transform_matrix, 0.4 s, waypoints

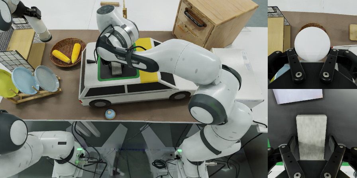R 405 69 250, -3 -2 -100, 13 -99 1, 72. L 557 472 450, 57 3 -82, 5 -100 0, 62. Camera -130 -46 979, 48 2 -88, 1 -100 -2
right matrix: 0.991 0.134 -0.030 0.405 0.133 -0.991 -0.015 0.069 -0.032 0.011 -0.999 0.250; gripper: 0.072
left matrix: 0.821 0.051 0.569 0.557 0.040 -0.999 0.032 0.472 0.570 -0.003 -0.822 0.450; gripper: 0.062

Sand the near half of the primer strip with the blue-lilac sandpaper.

right matrix: 0.992 0.128 -0.020 0.414 0.128 -0.992 -0.002 0.074 -0.020 0.000 -1.000 0.285; gripper: 0.088
left matrix: 0.821 0.050 0.569 0.557 0.039 -0.999 0.032 0.471 0.570 -0.004 -0.822 0.449; gripper: 0.022
